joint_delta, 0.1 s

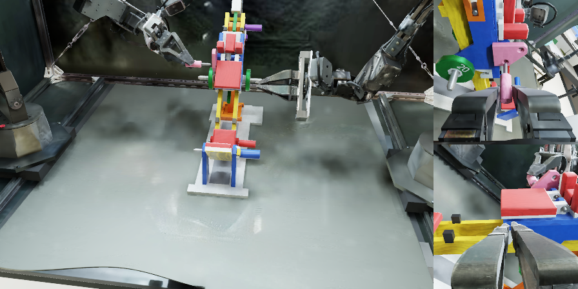R joints -31 4 63 -34 -70 -34, 105 -77 176, -1 100 0, 70 1 71, 0. L joints 49 -2 37 -81 62 71, 144 89 205, -37 -86 -36, -71 1 70, 13. Camera -745 -87 587, 82 11 -56, 13 -99 0

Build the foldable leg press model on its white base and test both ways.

L495504496498496499493
